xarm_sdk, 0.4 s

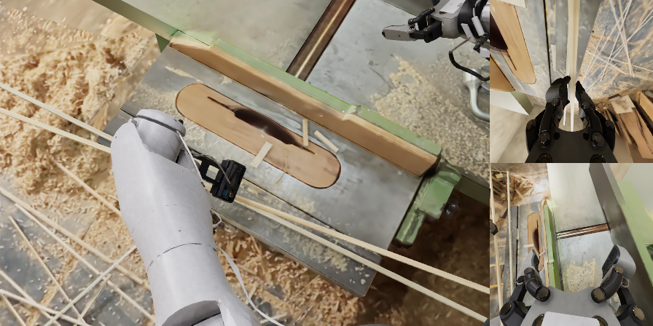R 563 -340 270, 80 24 -55, 26 -96 -3, 121. L 583 111 75, 11 -14 -98, -57 80 -18, 9. Camera 276 172 947, 29 -19 -94, -56 -83 0
right.set_servo_cartesian([563.3, -340.2, 269.8, -177.0, -56.7, 12.8])
right.set_gripper_position(850)
left.set_servo_cartesian([583.4, 110.5, 75.4, -169.5, 0.5, -144.6])
left.set_gripper_position(64)

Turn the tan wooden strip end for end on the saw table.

left.set_servo_cartesian([558.7, 59.1, 66.2, -173.2, 0.4, -147.5])
left.set_gripper_position(0)
